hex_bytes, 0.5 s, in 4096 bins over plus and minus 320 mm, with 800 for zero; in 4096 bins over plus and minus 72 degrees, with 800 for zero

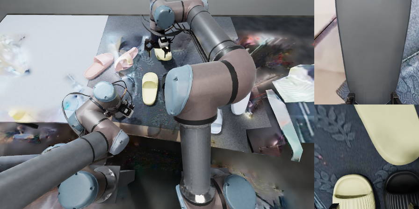R 0 594 615, -1 99 -17, 99 -1 -13, 88. L -228 697 289, -12 98 14, 83 2 56, 50. Camera 764, 0 90 44, 100 0 0

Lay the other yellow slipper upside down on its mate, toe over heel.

9038D683A7E18696D60008008008008008008006D4
